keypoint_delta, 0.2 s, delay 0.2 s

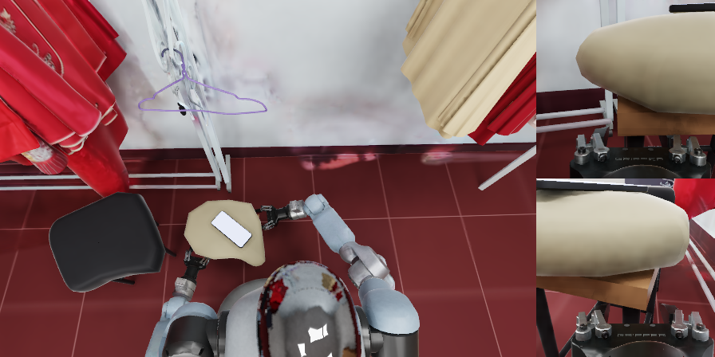R -75 1311 355, -92 36 -12, -14 -2 99, 64. L -281 1316 262, 18 35 92, 98 1 -20, 64. Camera 1631, 0 92 39, 100 0 0

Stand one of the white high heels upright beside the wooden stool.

R501505496502501496502505505 L505507491507506494499507499
